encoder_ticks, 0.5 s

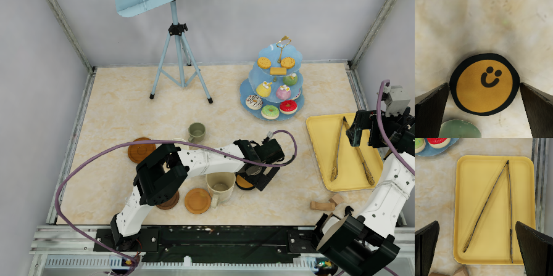R joints -40 60 63 -47 -36 -29, 270 -413 232, 81 8 -58, 9 -100 -1, 89. L joints -66 122 93 -42 -13 -23, 212 -95 20, 32 -20 -93, -64 -77 -6, 85. Camera -160 12 950, 49 4 -87, 1 -100 -4
1596,2732,2760,1517,1639,1714,89,1297,3440,3104,1571,1903,1786,85

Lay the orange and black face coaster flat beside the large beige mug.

1596,2732,2760,1517,1639,1714,90,1290,3455,3123,1608,1914,1777,90
